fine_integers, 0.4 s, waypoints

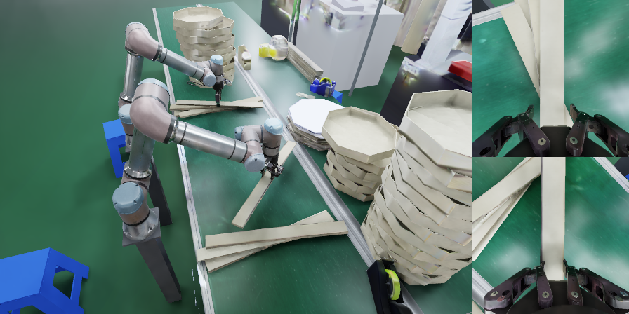R 614 -274 105, 0 0 -100, -70 71 0, 41. L 553 498 62, 0 0 -100, 34 94 0, 79. Camera 246 -1043 1047, 19 69 -69, 96 -27 -1
61427,-27449,10514,-11870,29083,-4,4063,55346,49831,6164,-5348,-30948,71,7914

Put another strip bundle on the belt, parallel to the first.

66576,-10731,10373,-17910,25792,-4,91,55261,49859,5927,-5353,-30920,65,2823
